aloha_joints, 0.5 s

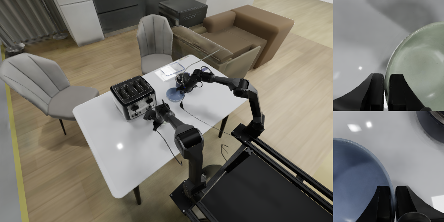R joints 25 123 -115 -7 60 46, 488 -93 121, 39 6 -92, -25 -95 -17, 3. L joints -13 112 -82 2 50 -47, 410 191 82, 29 -5 -96, 44 -88 18, 4. Camera -25 486 893, 47 -39 -79, -64 -77 0
[-0.233, 1.961, -1.437, 0.034, 0.876, -0.826, 0.04, 0.442, 2.148, -2.013, -0.121, 1.046, 0.811, 0.04]

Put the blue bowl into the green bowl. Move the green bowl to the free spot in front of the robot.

[-0.388, 1.890, -1.336, 0.029, 0.849, -0.803, 0.00, 0.436, 2.125, -2.011, -0.113, 1.043, 0.813, 0.00]
